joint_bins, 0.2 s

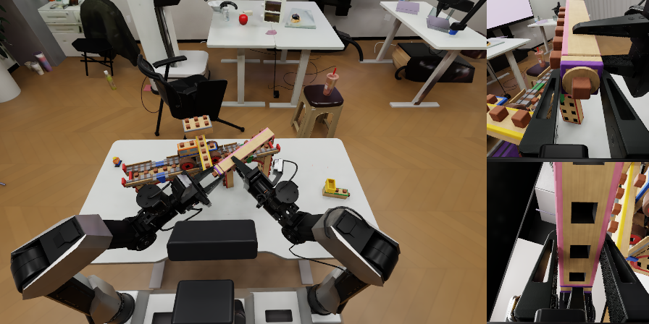R joints 43 96 -34 -73 0 79, 312 -51 307, 74 64 22, 28 0 -96, 31. L joints -46 97 -37 -69 -6 11, 282 -1 296, 58 -79 20, -77 -61 -20, 30. Camera -86 -54 804, 62 -4 -78, -4 -100 1

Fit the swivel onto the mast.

129 128 128 130 133 128 0 130 130 125 128 124 126 0
